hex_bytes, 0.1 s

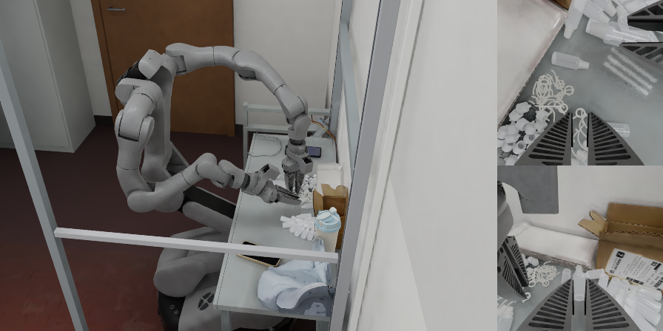R 186 1150 1445, 82 53 21, 25 1 -97, 18. L 187 1199 1566, 0 100 0, -88 0 -47, 23. Camera 1231, 0 56 83, 100 0 0

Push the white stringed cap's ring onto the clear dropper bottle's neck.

800800800800800800E797FB80381A800800800CED
